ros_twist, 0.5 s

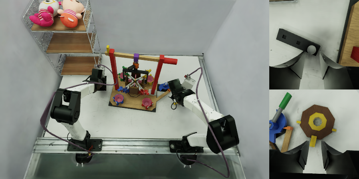R 295 -289 99, 56 -47 -68, -61 -79 5, 31. L 396 251 36, 62 0 -78, 0 -100 0, 38. Camera -160 31 953, 51 -2 -86, 1 -100 3

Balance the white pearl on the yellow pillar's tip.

right_twist: {linear: {x: 0.002, y: 0.032, z: -0.047}, angular: {x: -0.10, y: -0.12, z: -0.09}}
right_gripper: {position: 0.032}
left_twist: {linear: {x: 0.001, y: 0.000, z: -0.001}, angular: {x: 0.00, y: 0.00, z: 0.00}}
left_gripper: {position: 0.038}
